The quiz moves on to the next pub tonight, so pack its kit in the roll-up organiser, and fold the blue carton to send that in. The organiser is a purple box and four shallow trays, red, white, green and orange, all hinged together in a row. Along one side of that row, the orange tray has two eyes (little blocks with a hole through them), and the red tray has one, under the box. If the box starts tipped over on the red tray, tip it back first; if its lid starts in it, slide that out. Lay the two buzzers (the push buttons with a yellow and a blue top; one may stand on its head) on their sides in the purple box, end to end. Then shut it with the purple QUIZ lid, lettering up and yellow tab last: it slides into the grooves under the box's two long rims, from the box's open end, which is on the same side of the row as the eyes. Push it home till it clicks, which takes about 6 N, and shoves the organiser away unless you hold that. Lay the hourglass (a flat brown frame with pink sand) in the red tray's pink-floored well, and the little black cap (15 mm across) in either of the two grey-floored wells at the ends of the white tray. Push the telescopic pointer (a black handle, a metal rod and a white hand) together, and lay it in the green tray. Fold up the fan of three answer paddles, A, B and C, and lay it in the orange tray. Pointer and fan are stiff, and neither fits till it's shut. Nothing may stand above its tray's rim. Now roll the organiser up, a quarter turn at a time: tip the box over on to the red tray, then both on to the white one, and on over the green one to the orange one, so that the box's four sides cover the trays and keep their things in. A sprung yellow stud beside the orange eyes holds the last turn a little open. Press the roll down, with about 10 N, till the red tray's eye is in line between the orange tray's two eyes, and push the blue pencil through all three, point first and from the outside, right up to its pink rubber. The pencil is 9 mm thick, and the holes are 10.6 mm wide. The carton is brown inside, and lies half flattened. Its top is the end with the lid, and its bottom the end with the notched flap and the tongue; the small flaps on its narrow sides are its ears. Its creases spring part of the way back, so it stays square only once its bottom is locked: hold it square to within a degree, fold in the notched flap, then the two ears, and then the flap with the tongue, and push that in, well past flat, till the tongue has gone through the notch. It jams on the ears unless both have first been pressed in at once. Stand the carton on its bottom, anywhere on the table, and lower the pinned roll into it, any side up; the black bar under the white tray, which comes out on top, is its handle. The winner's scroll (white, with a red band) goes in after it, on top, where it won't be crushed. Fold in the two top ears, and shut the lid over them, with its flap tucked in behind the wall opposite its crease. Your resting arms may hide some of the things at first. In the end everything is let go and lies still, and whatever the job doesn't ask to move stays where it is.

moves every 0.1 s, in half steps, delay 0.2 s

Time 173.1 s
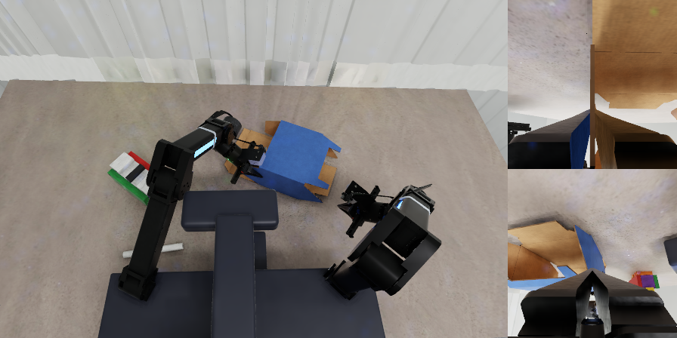C561 R567706330443571542440499420000 L511722363572562469538502592003

L488508501506500506499
L490508503506500506499
L490510503506500506499
L490510505504500506499
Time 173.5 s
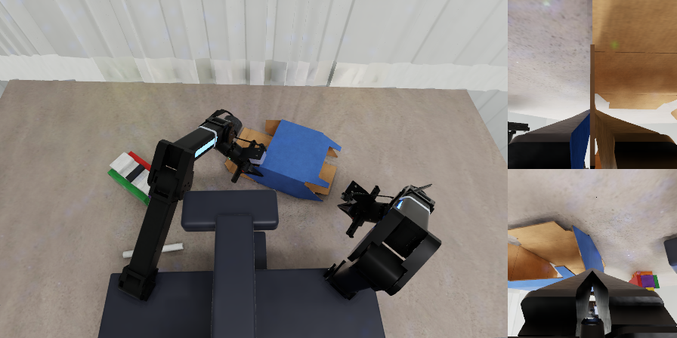C561 R567706330443571542440499420000 L511722364572562469538502592003

L490508505504500506499
L490508505504500506499
L492510506504500506499
L492510504504500506499
L492508504504500506499
L492508504504500506499
L492508504504500506499
L494508504502500506499
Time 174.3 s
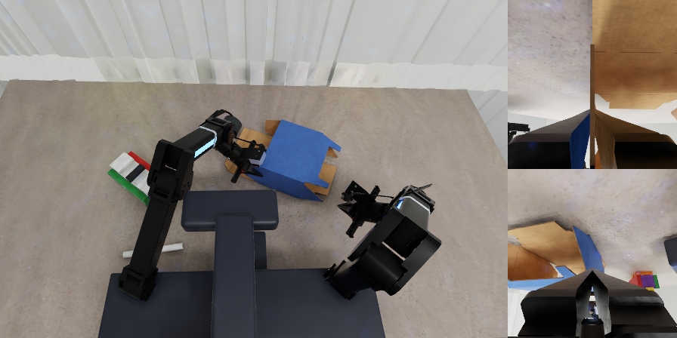C561 R567706330443571542440499420000 L511722364572563469539501592003

L494508502
L496508502
L496506502
L496506502
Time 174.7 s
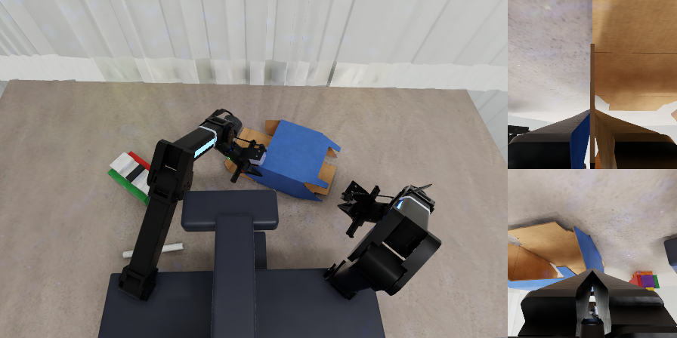C561 R567706330443571542440499420000 L510722364571564470539501592003

R492500528502490502500 L498506502
R483498555504480506500 L498506502
R480500567506478508500 L496506502
R485500545504486506500 L498506502
R488502535502490504500 L498506500
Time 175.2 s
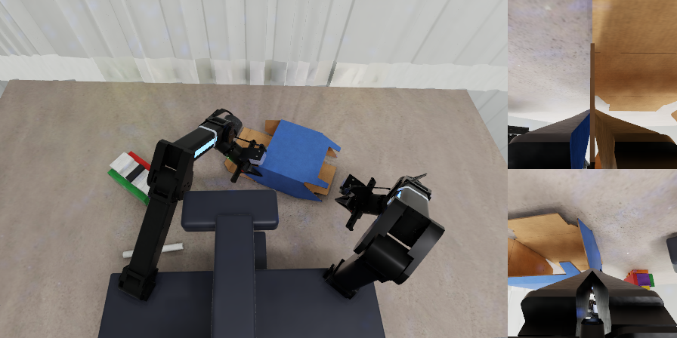C561 R565706337438569538447499415000 L510722364570564470539501592003

R488502533502490504500 L498506502
R488502531502490504500 L498506502
R490502525502492504500 L498506502
R493502522500492504500 L498506500
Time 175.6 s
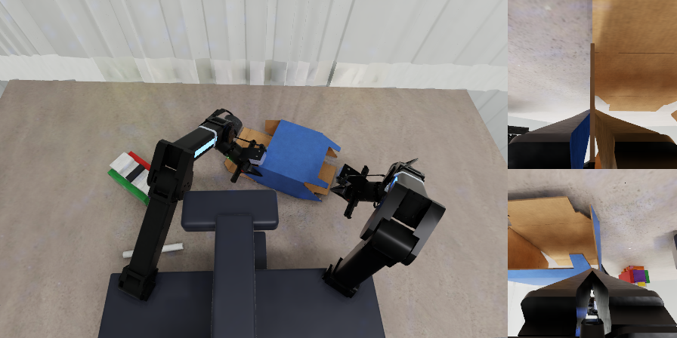C561 R562706345434566535454500411000 L510722364570564470539501592003

R493502516500494504500 L498506502
R493502512500494502500 L498506502
R493502512500494502500 L498506502
R493502514500494502500 L498506502
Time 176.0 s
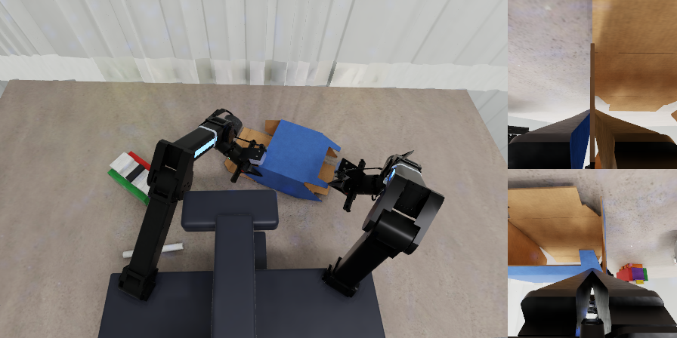C561 R561706349431565532457500410000 L510722364570564470539501592003

R493504512500494504500 L498506500
R496504506 L498506502
R498504500 L498506502
L498506502
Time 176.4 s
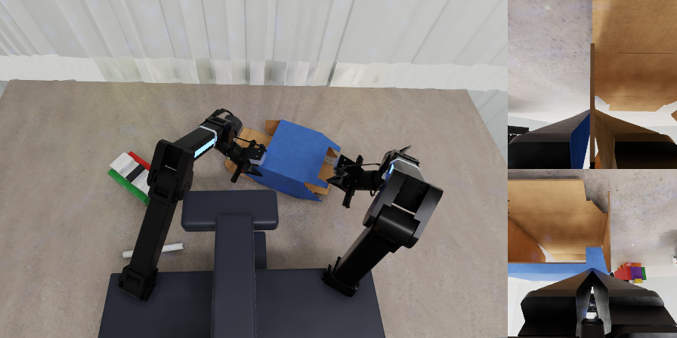C561 R560706351429564531460500408000 L510722364570564470539501592003

R498502498 L498506500
R498504498 L498506502
L498506502
L498506502
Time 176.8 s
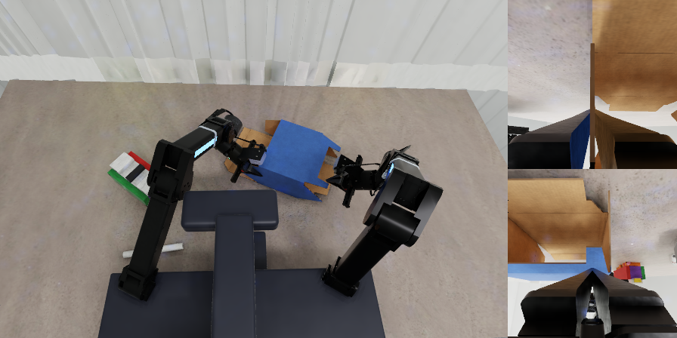C561 R560706352429563530461500408000 L510722364570564470539501592003

L498506502
L498506502
R494520500 L498506500
R490540501498500498500 L498506502
R486552505 L498506502
R487552511 L498506500
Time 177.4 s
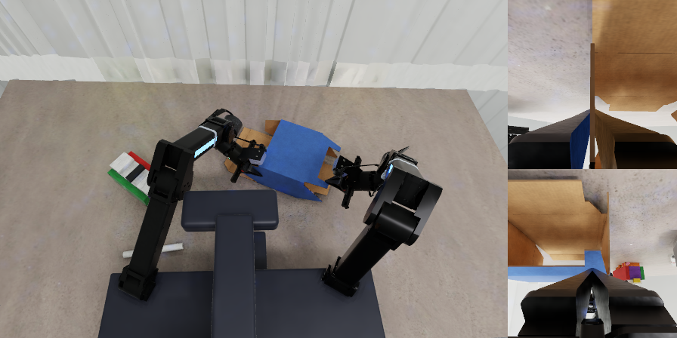C561 R559709351428563529462499408000 L510722364570564470539501592003

R481550513 L498506500
R475548517 L498506502
R471540518 L498506502
R473530516 L498506500
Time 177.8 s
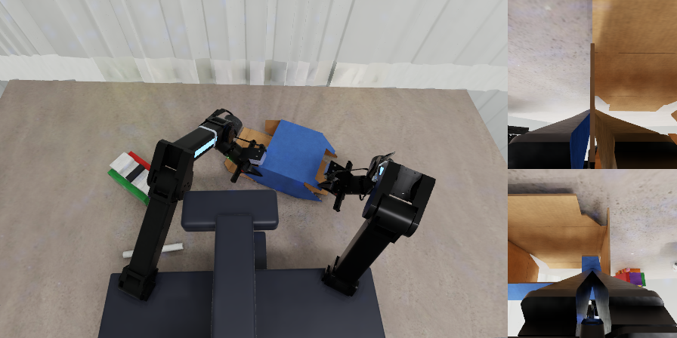C561 R555717353428563529462499408000 L510722364570564470539501592003

R477522515 L498506500
R489514509 L498506502
R489510509 L498506502
R487508509 L498506502
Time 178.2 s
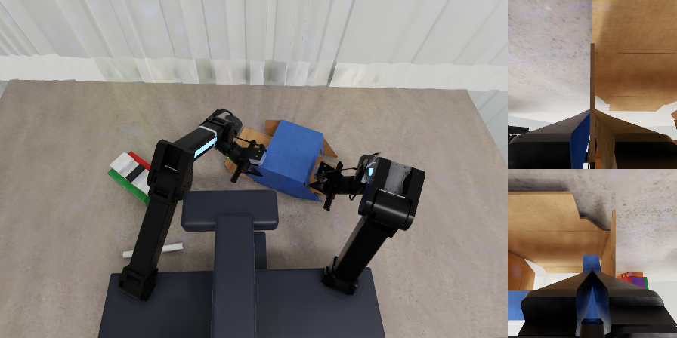C561 R550722355429564529462499408000 L510722364570564470539501592003

R485508509 L498506502
R488508507 L498506500
R488508507 L498506500
R486508507 L498506500
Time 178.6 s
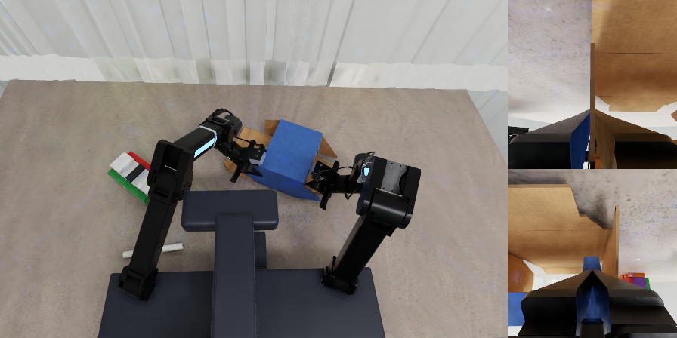C561 R548722356429564529461499408000 L510722364570565470539501592003

R490506507 L500506500
R494504504 L500506500
R498504502 L498506500
L498506500
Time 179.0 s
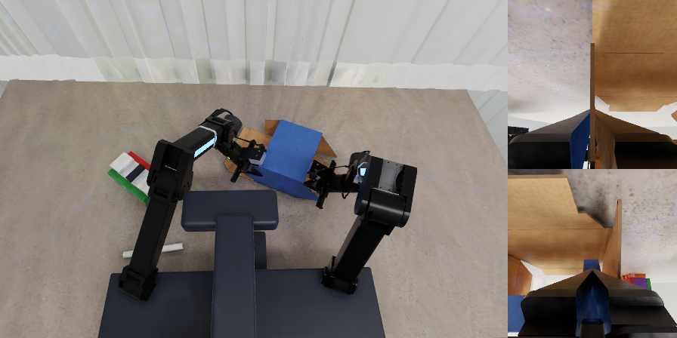C561 R545723357429564529461499408000 L510722364570565470539501592003

L498506500
L500506500
L500506500
L498506500
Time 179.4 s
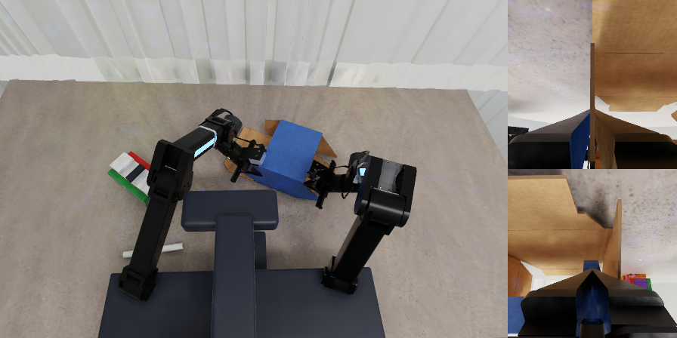C561 R545723357429564529461499408000 L510722364570565470539501592003

L498506500
L500506500
R523484487502500502500 L500506500
R546470475502500504500 L498506500
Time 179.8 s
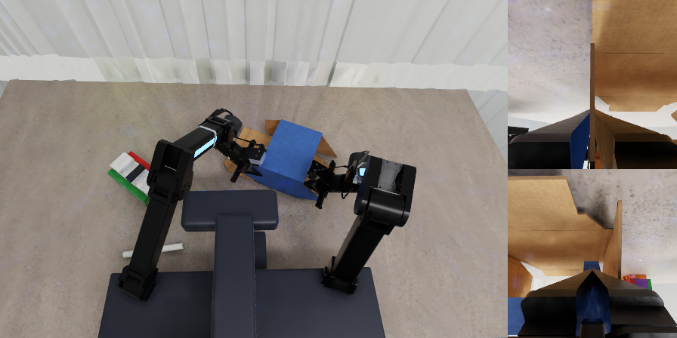C561 R545724357429564529461499408000 L510722364570565470539501592003

R558460467504500506500 L498506500
R531466450506498508500 L500506500
R506476430504498508500 L500506500
R494482432504498508500 L500506500
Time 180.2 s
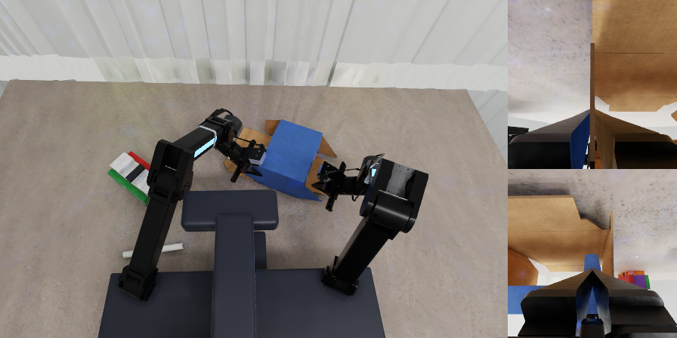C561 R553719353428562531460499408000 L510722364570565470539501592003

R489510449504498506500 L498506500
R482538459504500506500 L498506500
R493556490 L500506500
R505558522 L500506500
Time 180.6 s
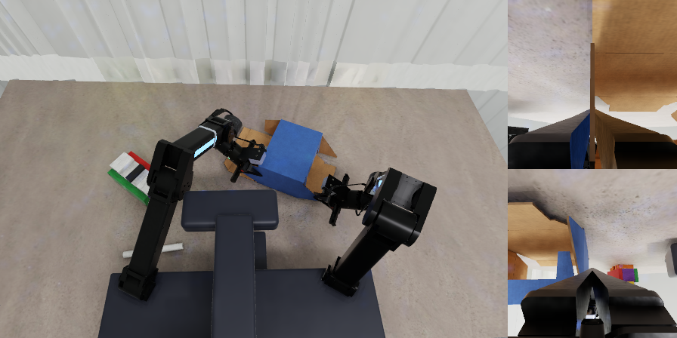C561 R551719342425558531461498408000 L510722364570565470539501592003

R519534551 L498506500
R526508562 L498506500
R514496567 L498506500
R496496564 L500506500
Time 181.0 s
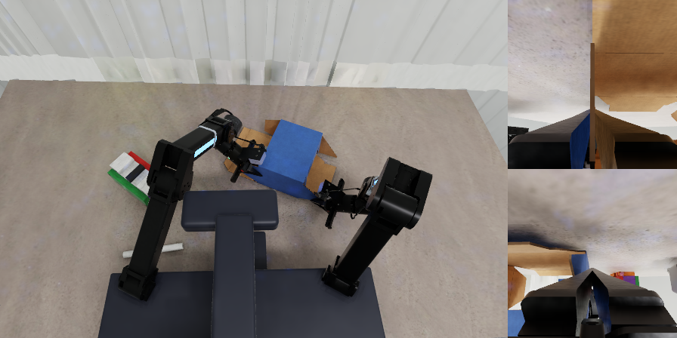C561 R552729346425558531461499408000 L510722364570565470539501592003

R478496559 L500506500
R471496556 L500506500
R506480538500502498500 L498506500
R543466525498502492500 L500506498
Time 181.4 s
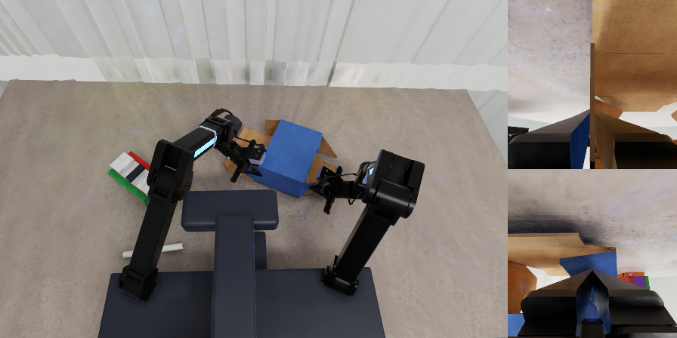C561 R551729357425558531461498408000 L510722364570565470538501592003

R569458512497502490500 L504506494
R550474499494500492500 L504506494
R543480513493504490500 L502506496
R544480533493508488500 L504506496
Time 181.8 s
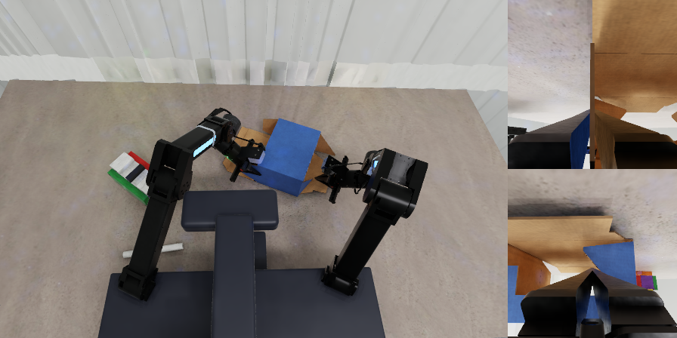C561 R559723363428561532460500408000 L509722365570565471537501593003

R551478545493512488500 L504506494
R547486549491518489500 L502506494
R543490557489520489500 L504506496
R540490565491522489500 L504506496
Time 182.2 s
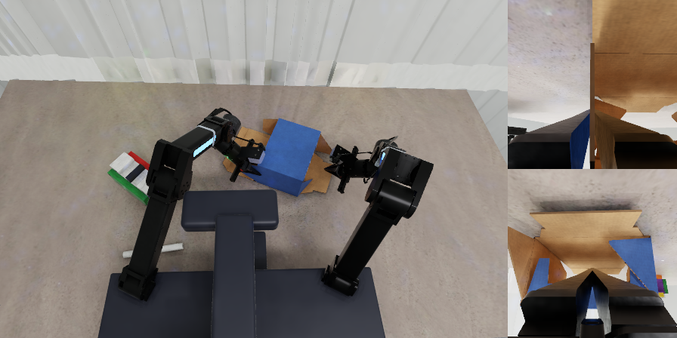C561 R565719370433566534456501410000 L509722365570565471537501593003

R529494544492516492500 L502506494
R527496546492514494500 L502506496
R531498558492514492500 L504506496
R532496570492514492500 L504506494
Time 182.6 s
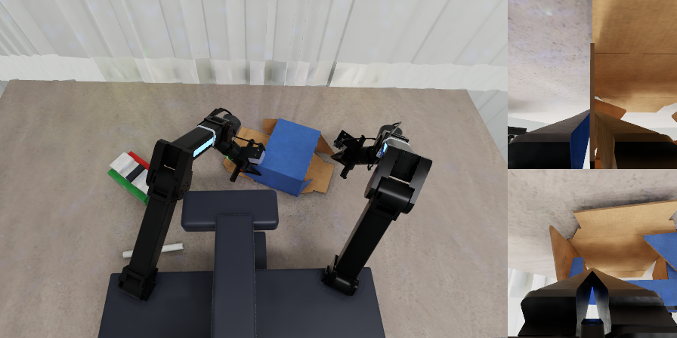C561 R571717381440571538447500415000 L509722365570565471537501593003

R523498545492510494500 L502506494
R519512543492510494500 L502506496
R521522553490510493500 L504506494
R519524555494508494500 L504506494
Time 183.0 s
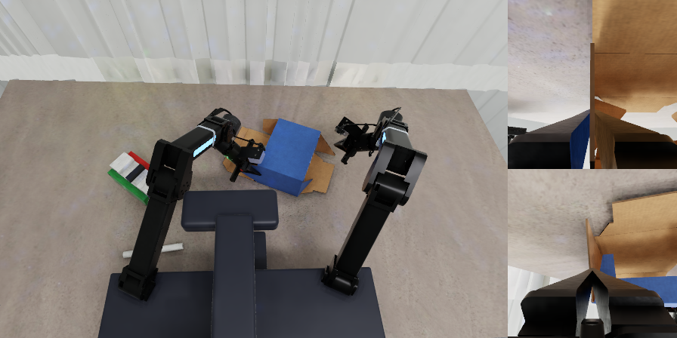C561 R575716393446574539441500419000 L509722365570565471537501593003

R505542522494506496500 L504506496
R494564496 L504506496
R495568490498502498500 L504506496
R492540469504494502500 L502506494
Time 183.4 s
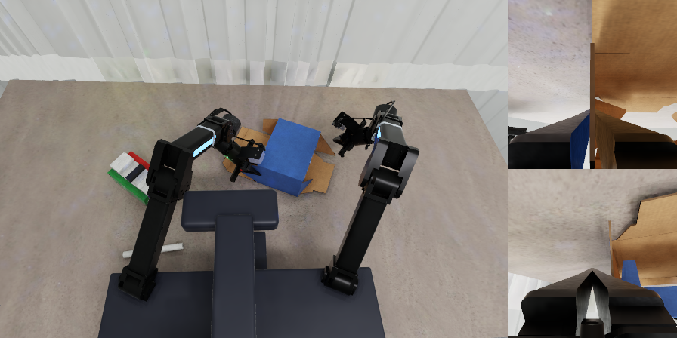C561 R574723399448576539439499421000 L509722365570565471537501593003

R491512451510490509500 L504506494
R494494464510490507500 L504506496
R483490475511486511500 L504506496
R473492478513482513500 L502506494
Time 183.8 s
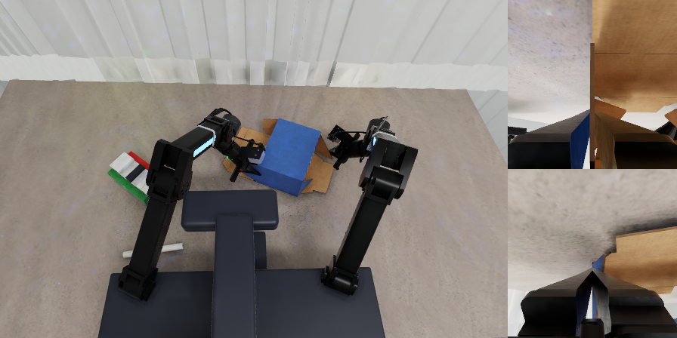C561 R572729391444574538442497418000 L509722365570565471537501593003

R465492474513480517500 L502506494
R477492481509486513500 L504506496
R481492489507488510500 L504506496
R480492493505490510500 L504506496
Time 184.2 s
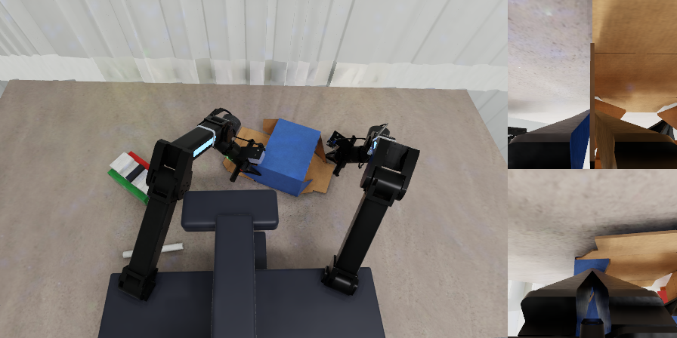C561 R567729388436567536450499413000 L509722365570565471538501593003

R478494495505490512500 L504506496
R476496497503490512500 L504506496
R478496497503490512500 L504506496
R480496497503490510500 L504506496
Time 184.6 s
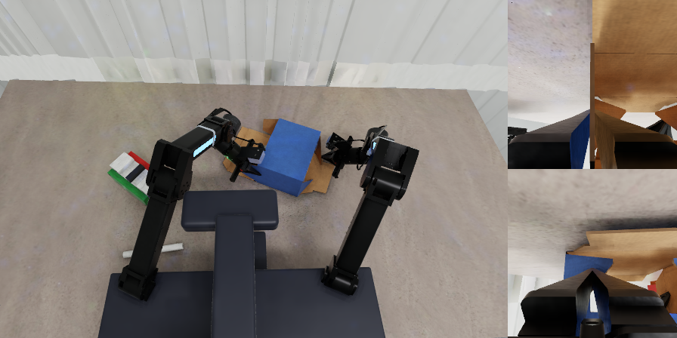C561 R564729387431563535455500411000 L509722365570565471538501593003

R480496497505492510500 L504506496
R480496497503494510500 L504506496
R484496497502494508500 L504506496
R486496497500496506500 L504506496
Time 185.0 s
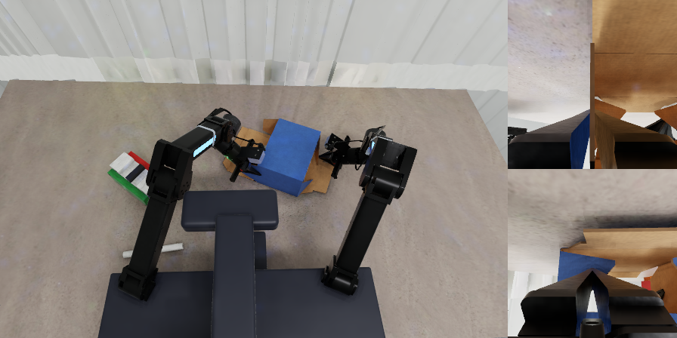C561 R562729387427560533459501409000 L509722365570565471538501593003

R490496495500498506500 L504506496
R490496495 L504506496
R490496495 L504506496
R492496498 L504506496
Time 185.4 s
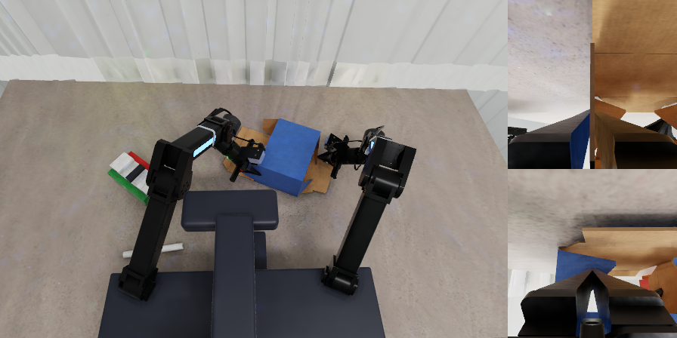C561 R561729387426559533460501408000 L509722365570565471538501593003

R494496498 L504506496
L504506496
L504506496
L504506496
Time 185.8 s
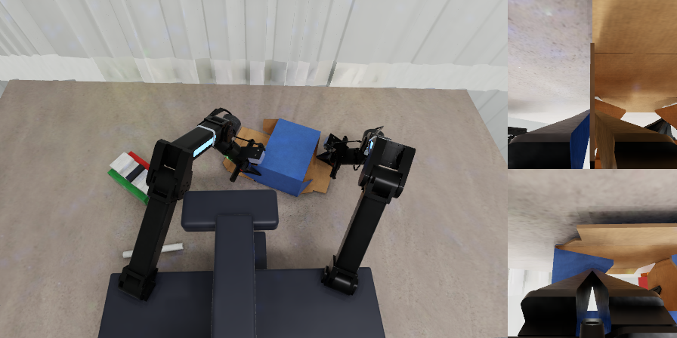C561 R560728387425558532460499408000 L509722365570565471538501593003

L504506496
R519504477502500504517 L504506496
R537508454504500508517 L504506496
R535510448503500510530 L504506496
R527512458506500506518 L504506496
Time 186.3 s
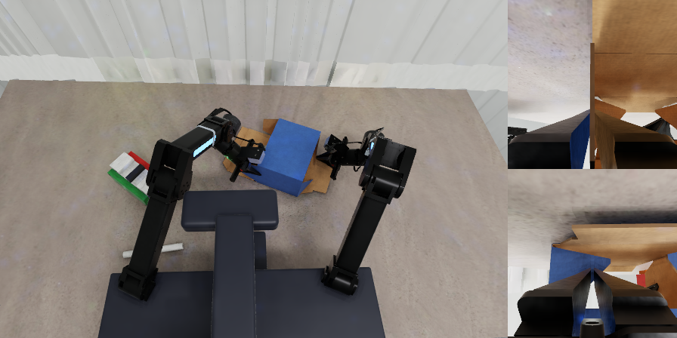C561 R561728383422553532461498408016 L509722365570565471538501593003

R506510468506498504527 L504506496
R500510472504500502518 L504506496
R500508472504500502527 L504506496
R504506474504500500518 L504506496
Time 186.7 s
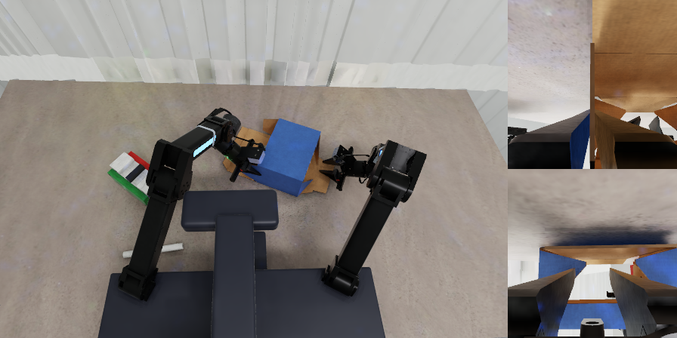C561 R563729377418547533461498408045 L509722365570565471538501593003

R505502476506500500527 L504506496
R503504476506500502518 L504506496
R490504491504500498511 L504506496
R478504505 L504506496
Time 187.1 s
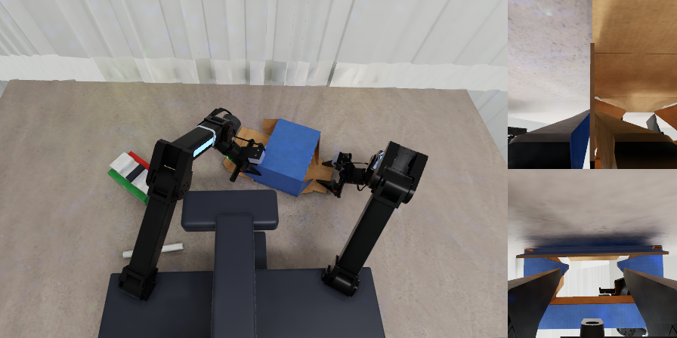C561 R561729372416542534461498408078 L509722365570565471538501593003

R471502516500500492500 L504506496
R471502520500502494500 L504506496
R489504515500504494500 L504506496
R487504515500502494500 L504506494
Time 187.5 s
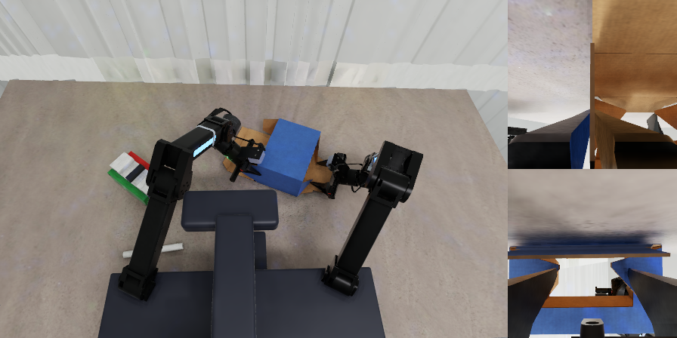C561 R556729372415540534462498408083 L509722365570565471538501593003

R485504513500502494500 L504506494
R481502515500500494500 L504506494
R489502511500500494500 L504506494
R493502510500500494500 L504506494
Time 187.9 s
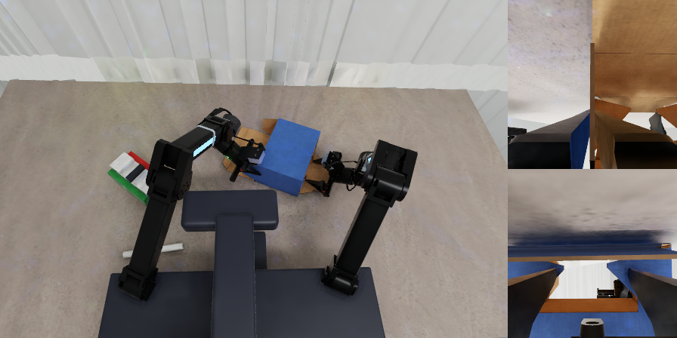C561 R552730374415540535461498408084 L509722365570565471538501593003

R493502510500502494500 L504506494
R489502511500502494500 L504506494
R489502511500500494500 L504506494
R489502511502500492500 L504506494
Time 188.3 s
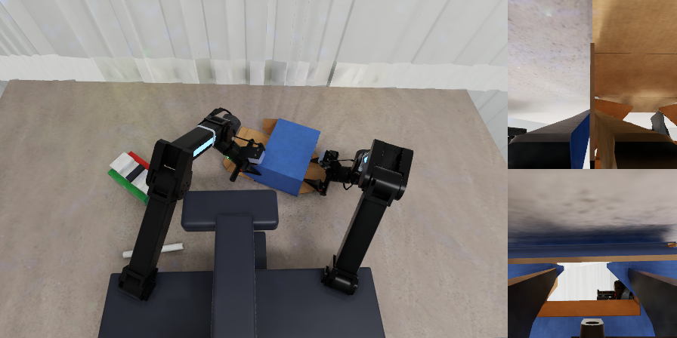C561 R549730375415540535461498408084 L509722365570565471538501593003

R493500510502500492500 L504506494
R498502508500500492500 L504506494
R502502506500502494500 L506506494
R504502506500502494500 L506506494
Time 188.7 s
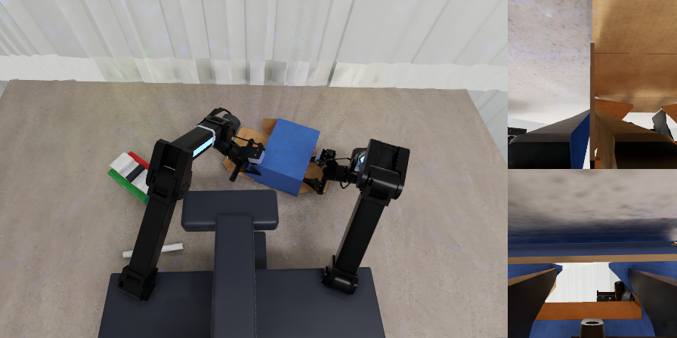C561 R548730376415540535461498408084 L509722365570565471537501593003

R504502506500502494500 L506506492
R502502506502500494500 L506506492
R502502506 L506506494
R502500504 L506506492
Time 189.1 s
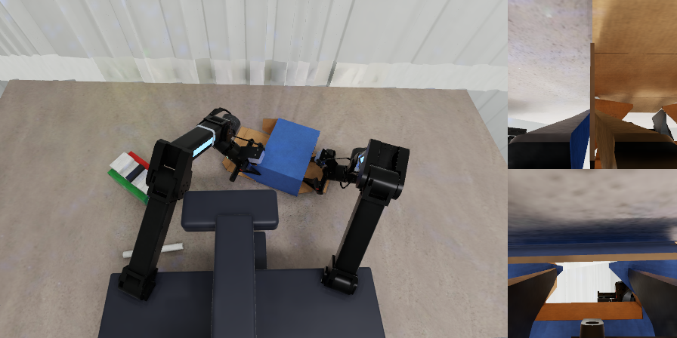C561 R548730376416541535461497408084 L509722365570565471537501593003

L506506492
L506506494
L506506492
L506506492
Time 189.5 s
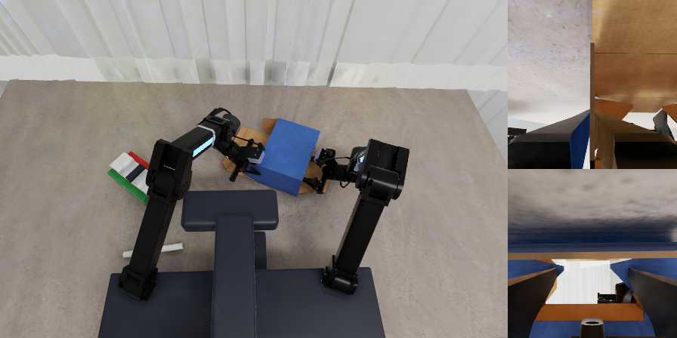C561 R548730376416542535461499408084 L509722365570565471537501593003

R545496483498500496500 L506506492
R586492463496500492500 L506506492
R595494450480510493500 L506506492
R576500442466518496500 L506506494
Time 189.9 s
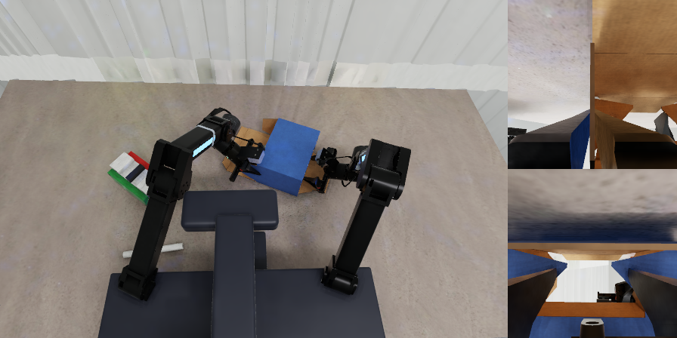C561 R554728375417543536461502408084 L509722365570565471537501593003

R539496452452528501492 L506506492
R522490459444540505492 L506506492
R514492465435546508487 L506506494
R514494471435548512492 L506506492
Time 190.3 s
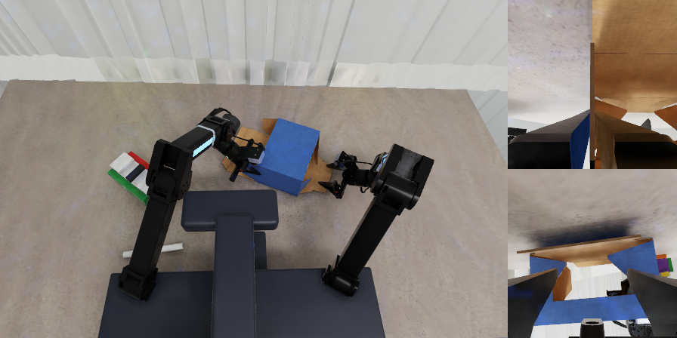C561 R564726367423553537447481417077 L509722365570565471537501593003

R514498473435550514489 L506506492
R514500473435550514493 L506506494
R514504475435550514490 L506506492
R512506475433550514493 L506506492
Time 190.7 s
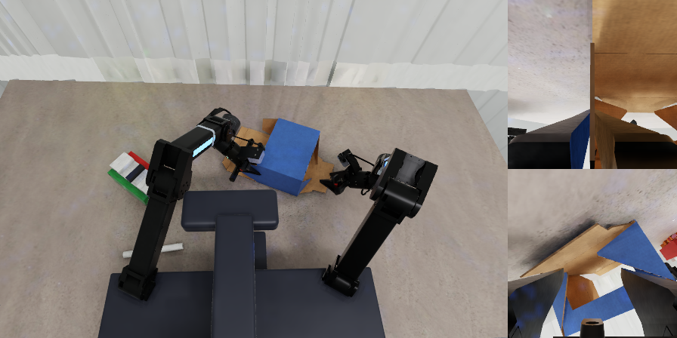C561 R565724363429561536431451448063 L509722365570565471537501593003

R510512475433550516492 L506506492
R508514474435550516495 L506506492
R505516478435548518495 L506506492
R505518478435548518500 L506506492
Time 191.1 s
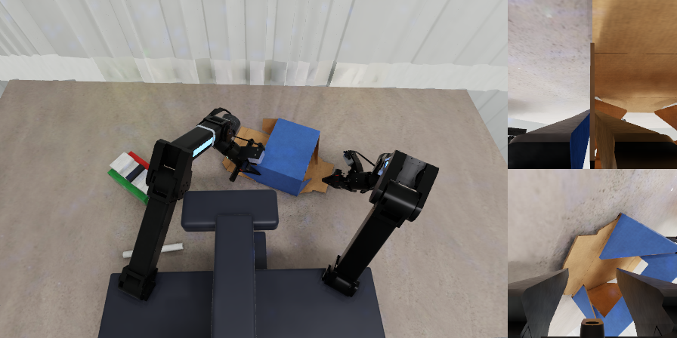C561 R566725360433567532427432492054 L509722365570565471537501593003

R505514484455532511500 L506506492
R505512486476516505500 L506506492
R504508492492504500500 L506506494
R504508492 L506506492
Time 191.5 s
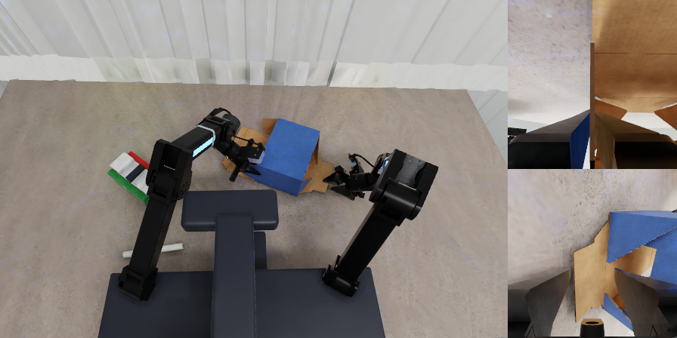C561 R566727358434570527435428524051 L509722365570565471537501593003

R506508492 L506506492
R506506492 L506506492
R504506494 L506506492
R502504496 L506506492
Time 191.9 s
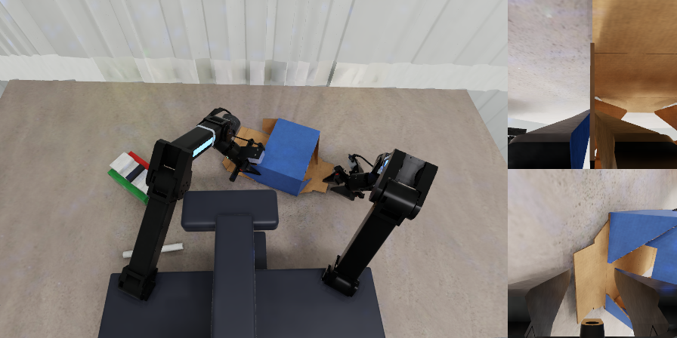C561 R566727358434570526435429526051 L509722365570565471537501593003

R502502496 L506506494
L506506492
L506506492
L506506492
